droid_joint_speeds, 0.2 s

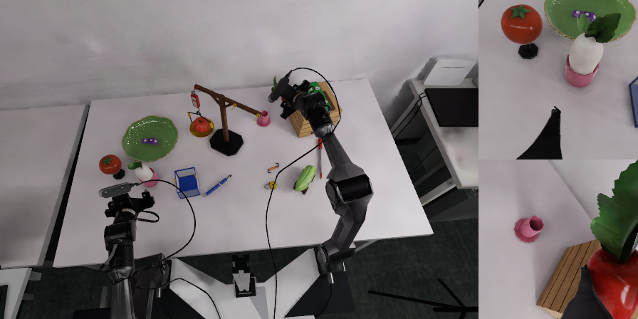R joints 10 103 -102 -4 46 -41, 510 -208 284, 73 8 -68, 57 -61 55, 39. L joints 11 35 -32 4 42 -6, 208 342 204, 73 17 -66, 22 -98 -1, 76. Camera -148 1 1034, 49 -1 -87, -7 -100 -3

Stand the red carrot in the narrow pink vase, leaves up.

[0.02, 0.14, 0.04, 0.03, -0.60, 0.55, 0.72, 0.00, 0.00, 0.00, 0.00, 0.00, 0.00, 0.23]
